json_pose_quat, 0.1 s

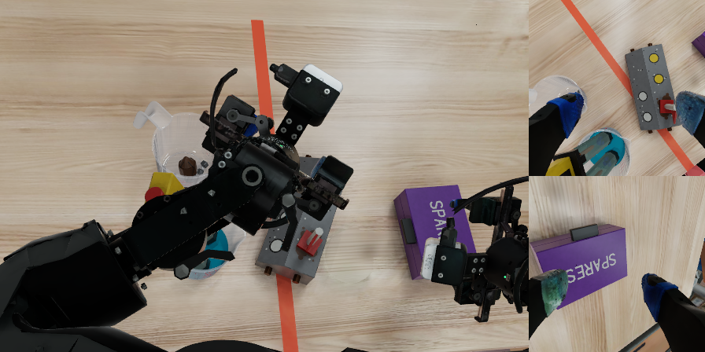R 229 -193 129, 61 14 -78, 79 -5 61, 59. L 301 33 222, 53 -37 -76, -58 -82 0, 75. Camera 1 202 865, 37 -20 -91, -8 -98 18
{"right": {"position": [0.229, -0.193, 0.129], "rotation": [0.177, 0.666, 0.667, 0.281], "gripper": 0.059}, "left": {"position": [0.301, 0.033, 0.222], "rotation": [0.104, 0.894, -0.285, 0.329], "gripper": 0.075}}

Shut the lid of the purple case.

{"done": true}
